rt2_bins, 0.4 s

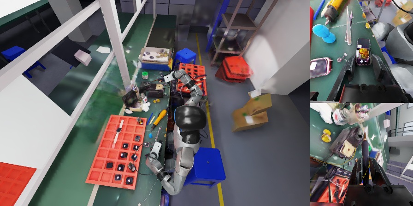R 164 -490 264, 70 -33 -63, 44 -50 75, 14. L 149 21 10, -22 -73 -65, -96 29 0, 36. Camera 141 293 974, 8 -58 -81, -99 -14 0

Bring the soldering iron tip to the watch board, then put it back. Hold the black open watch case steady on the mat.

0 128 128 128 128 128 128 255 128 128 128 128 128 128 173
